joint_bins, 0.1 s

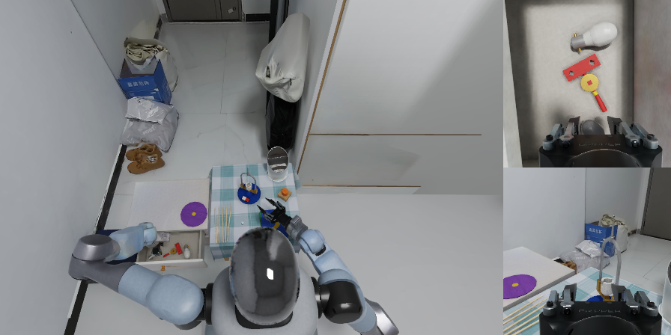R joints -75 59 13 122 19 -20 -11, 446 -40 186, 74 61 -28, 64 -77 3, 51. L joints -21 -25 109 -79 -15 9 29, 338 507 -106, 3 6 -100, -100 3 -3, 41. Camera -81 20 1327, 54 -1 -84, -5 -100 -2

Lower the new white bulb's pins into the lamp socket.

131 134 123 136 127 111 135 129 129 128 126 126 137 125 129 99
